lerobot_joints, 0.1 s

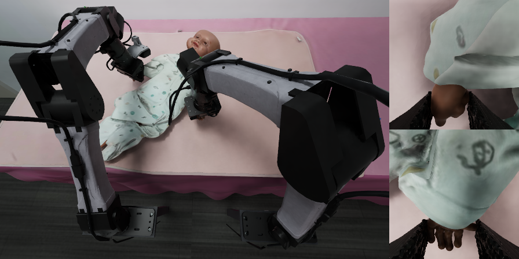R joints 34 116 88 -54 2 16, 343 -2 48, 12 5 -99, 31 -95 -1, 49. L joints 5 139 126 -69 7 33, 504 252 52, 14 -11 -98, -50 -87 2, 36. Camera 57 2 552, 41 3 -91, 3 -100 -2
{"right_j1.pos": 34.3, "right_j2.pos": 116.0, "right_j3.pos": 87.7, "right_j4.pos": -53.9, "right_j5.pos": 1.6, "right_j6.pos": 15.5, "right_grip.pos": 53, "left_j1.pos": 4.6, "left_j2.pos": 139.3, "left_j3.pos": 126.1, "left_j4.pos": -69.1, "left_j5.pos": 7.0, "left_j6.pos": 33.5, "left_grip.pos": 38}

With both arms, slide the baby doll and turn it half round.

{"right_j1.pos": 30.8, "right_j2.pos": 116.4, "right_j3.pos": 86.7, "right_j4.pos": -52.7, "right_j5.pos": -0.8, "right_j6.pos": 5.4, "right_grip.pos": 6, "left_j1.pos": 4.1, "left_j2.pos": 133.2, "left_j3.pos": 114.3, "left_j4.pos": -63.0, "left_j5.pos": 5.2, "left_j6.pos": 26.6, "left_grip.pos": 0}
